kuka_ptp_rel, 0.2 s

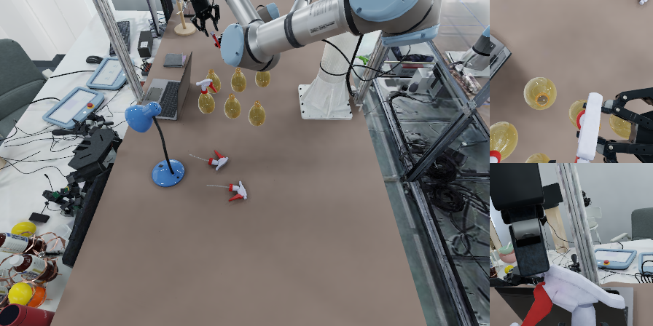R joints 25 -67 102 -34 52 55, 552 -124 264, 88 34 -33, 28 -93 -24, 35. L joints -48 -176 -56 -65 -134 8, 569 -91 341, -24 -4 -97, -79 -56 23, 49. Camera 368 1117 1009, 3 -58 -82, -100 -3 -1

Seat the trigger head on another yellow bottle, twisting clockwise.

R: PTP_REL {A1 0.74, A2 0.43, A3 0.05, A4 1.39, A5 2.44, A6 -4.63}
R: GRIP(16.0)
L: PTP_REL {A1 -0.43, A2 -2.74, A3 4.58, A4 1.41, A5 -0.77, A6 5.02}
L: GRIP(49.3)
